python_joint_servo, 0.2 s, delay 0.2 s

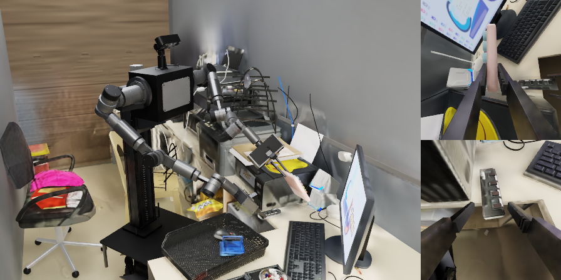R joints 144 -97 -106 -17 54 43 -68, 602 -37 26, 43 57 -70, 80 -60 1, 54. L joints -132 -121 136 -41 32 66 -21, 676 43 216, 75 6 -65, -41 -74 -54, 15. Camera 1286 -1482 964, -52 78 -34, 83 56 0
right.servo_j([2.516, -1.689, -1.853, -0.298, 0.939, 0.748, -1.179])
right.gripper.move(0.054)
left.servo_j([-2.298, -2.119, 2.374, -0.719, 0.556, 1.157, -0.374])
left.gripper.move(0.015)

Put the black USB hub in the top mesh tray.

right.servo_j([2.536, -1.703, -1.836, -0.227, 0.976, 0.717, -1.239])
left.gripper.move(0.000)
